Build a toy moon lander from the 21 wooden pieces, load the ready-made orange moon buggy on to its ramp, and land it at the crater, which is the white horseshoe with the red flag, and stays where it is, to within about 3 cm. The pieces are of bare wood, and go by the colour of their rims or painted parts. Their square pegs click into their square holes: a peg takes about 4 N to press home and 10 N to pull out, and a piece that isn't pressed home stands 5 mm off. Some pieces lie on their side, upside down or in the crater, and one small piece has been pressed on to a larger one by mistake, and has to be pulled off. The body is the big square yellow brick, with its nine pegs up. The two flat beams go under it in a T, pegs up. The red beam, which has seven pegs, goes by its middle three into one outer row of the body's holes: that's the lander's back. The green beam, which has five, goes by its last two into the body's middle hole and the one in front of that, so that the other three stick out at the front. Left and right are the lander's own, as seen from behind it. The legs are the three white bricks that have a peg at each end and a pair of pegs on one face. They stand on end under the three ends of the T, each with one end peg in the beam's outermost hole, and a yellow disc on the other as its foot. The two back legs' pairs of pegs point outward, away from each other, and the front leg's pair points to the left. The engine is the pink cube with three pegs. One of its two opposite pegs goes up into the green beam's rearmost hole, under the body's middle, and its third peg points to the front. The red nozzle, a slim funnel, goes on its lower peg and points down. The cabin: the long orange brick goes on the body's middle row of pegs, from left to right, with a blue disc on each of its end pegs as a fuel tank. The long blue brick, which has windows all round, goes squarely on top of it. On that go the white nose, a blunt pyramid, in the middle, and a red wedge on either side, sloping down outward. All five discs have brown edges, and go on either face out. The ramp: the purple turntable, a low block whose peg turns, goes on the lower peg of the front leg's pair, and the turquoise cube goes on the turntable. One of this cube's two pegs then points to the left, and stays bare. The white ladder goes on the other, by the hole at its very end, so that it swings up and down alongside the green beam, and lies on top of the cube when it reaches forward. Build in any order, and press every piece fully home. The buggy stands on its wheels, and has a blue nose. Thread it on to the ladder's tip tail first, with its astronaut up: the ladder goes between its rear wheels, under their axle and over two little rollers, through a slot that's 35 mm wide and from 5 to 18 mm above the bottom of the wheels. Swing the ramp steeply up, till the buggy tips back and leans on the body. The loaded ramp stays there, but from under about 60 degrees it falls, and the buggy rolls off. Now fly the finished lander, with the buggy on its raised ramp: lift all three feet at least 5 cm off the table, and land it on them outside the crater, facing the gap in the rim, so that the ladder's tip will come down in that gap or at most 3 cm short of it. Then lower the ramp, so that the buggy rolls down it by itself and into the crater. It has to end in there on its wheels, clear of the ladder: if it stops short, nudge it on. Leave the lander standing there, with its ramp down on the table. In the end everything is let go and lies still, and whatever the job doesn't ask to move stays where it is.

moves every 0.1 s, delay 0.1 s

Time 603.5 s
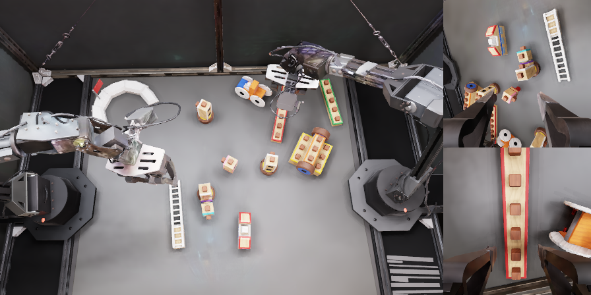C571 R547727373503600497597497477051 L467672289547587485414549516051

R500492501 L479497494512517499500
R501492502 L479500494512517499500
R500493501 L480502495512518500500
R500491502 L480503496512518500500
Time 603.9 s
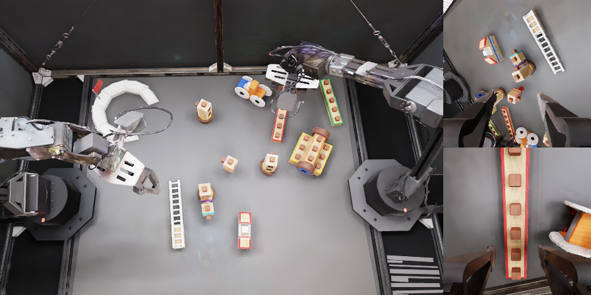C571 R547727373503600497597497477051 L459670286546588487422547541051

R500492501 L480505498512517501500
R501492501 L480504498512517501500
R500492501 L481505499513518501500
R501493501 L480506500513518501500
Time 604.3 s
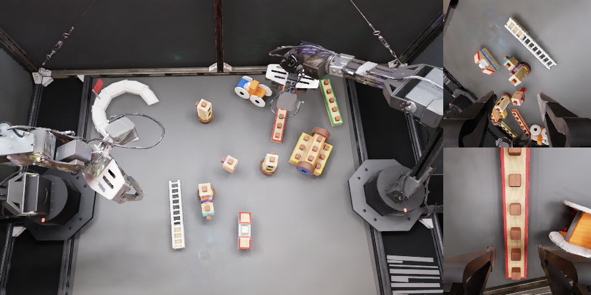C571 R547727373503600497597497477051 L452670285545589490432541560051

R501492502 L481505500512518501500
R502492502 L481506501512517502500
R500492502 L482506502512517502500
R500492501 L481507502512518502500
